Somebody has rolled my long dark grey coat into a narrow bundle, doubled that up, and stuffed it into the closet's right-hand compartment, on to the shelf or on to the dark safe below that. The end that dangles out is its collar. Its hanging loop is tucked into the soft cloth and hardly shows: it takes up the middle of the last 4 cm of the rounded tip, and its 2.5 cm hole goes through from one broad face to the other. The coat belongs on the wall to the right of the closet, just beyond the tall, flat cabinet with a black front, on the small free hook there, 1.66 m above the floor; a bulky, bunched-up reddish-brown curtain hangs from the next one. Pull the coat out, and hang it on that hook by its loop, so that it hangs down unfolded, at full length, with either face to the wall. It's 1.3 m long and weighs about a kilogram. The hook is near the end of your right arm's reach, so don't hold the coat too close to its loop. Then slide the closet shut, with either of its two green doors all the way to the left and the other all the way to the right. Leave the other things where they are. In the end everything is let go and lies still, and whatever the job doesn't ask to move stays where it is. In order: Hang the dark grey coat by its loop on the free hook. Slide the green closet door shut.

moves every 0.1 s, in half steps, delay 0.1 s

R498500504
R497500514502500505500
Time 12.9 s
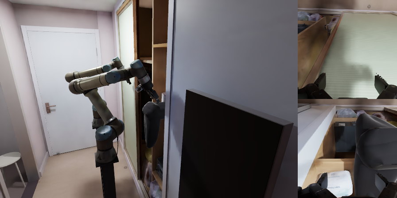C517 R515587521545587520463498593087 L446589687543589516463501593088

R492502530503500513500
R488502546502502519500
R483502561501502525500
R479502574499504529500
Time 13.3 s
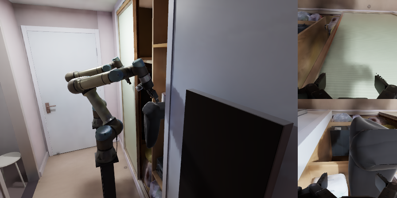C517 R513588527538590521464494593087 L446589687543589516463501593088

R471502584496504531500
R465502592491504531500
R459502600484502532500
R451502607479504530500
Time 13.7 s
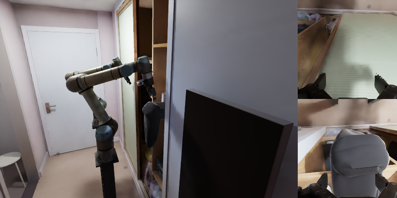C517 R507588542520597517467490594087 L446589687543589516463501593088

R445502611473504527500
R437500612470504521500
R432498614464500513500
R427496615462500505500
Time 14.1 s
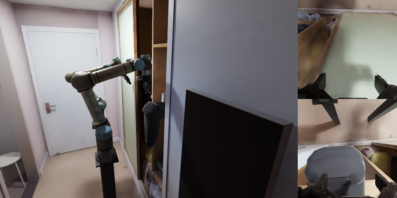C517 R497588562504600499470502595087 L446589687543589516463501593088

R422494615461498498500
R418494611463498493500
R413494606467494486500
R412494599470494480500
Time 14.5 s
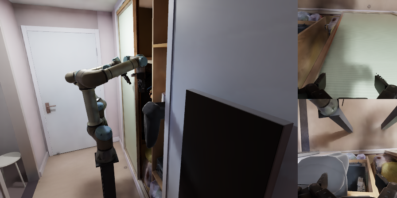C517 R483588583505597476469525592087 L446589687543589516463501593088

R413494593475492479500
R416494583479492479500
R424496572484490479500
R436496557487492480500
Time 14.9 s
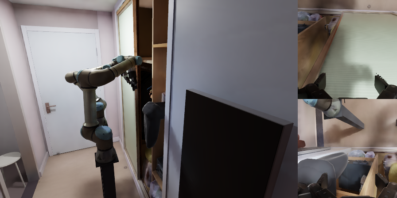C517 R467586599519590462469543585087 L446589687543589516463501593088

R452498543492494485500
R470498525496496491500
R486500511
R496500503
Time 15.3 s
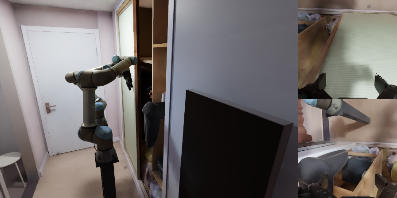C517 R459586606529586458470550582087 L446589687543589516463501593088

hold
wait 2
R502502501501502498500
R507506499500506496500
R513516497499512493500
